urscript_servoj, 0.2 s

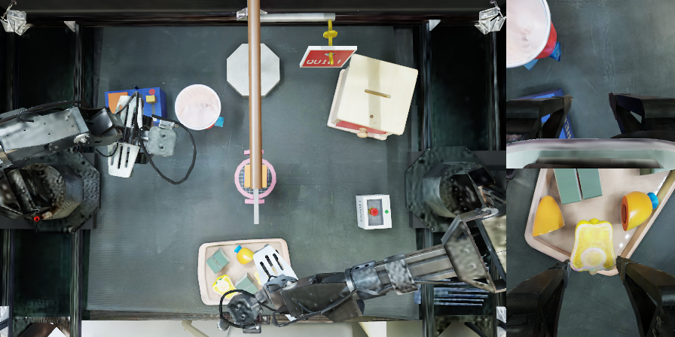R joints 23 20 4 1 57 -6, -183 -49 76, -6 12 -99, 87 49 1, 45. L joints 26 -20 43 -8 54 38, 104 218 129, -2 -24 -97, -99 15 -1, 37. Camera 19 -3 861, 4 0 -100, 0 -100 0
servoj([0.3940, 0.3479, 0.0724, 0.0103, 0.9920, -0.1063]) # right
rq_move(63) # right
servoj([0.4625, -0.3415, 0.7480, -0.1334, 0.9466, 0.6634]) # left
rq_move(98) # left

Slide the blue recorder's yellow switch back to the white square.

rq_move(252) # right
servoj([0.5930, -0.2985, 0.7043, -0.1580, 0.9490, 0.7379]) # left
rq_move(101) # left
